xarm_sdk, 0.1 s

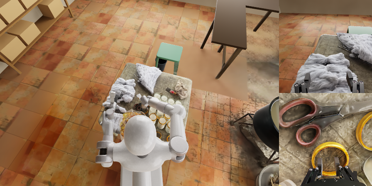R 469 -41 25, 6 2 -100, 50 -87 1, 23. L 567 216 242, 96 -15 -24, -15 -99 2, 71. Camera -113 5 1454, 49 0 -87, -2 -100 -1
right.set_servo_cartesian([468.7, -40.7, 25.0, 179.5, -3.6, 29.8])
right.set_gripper_position(283)
left.set_servo_cartesian([566.6, 215.7, 242.1, 176.1, -75.9, -5.0])
left.set_gripper_position(850)

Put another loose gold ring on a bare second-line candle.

right.set_servo_cartesian([467.6, -40.1, 19.1, 179.5, -3.4, 29.8])
right.set_gripper_position(270)
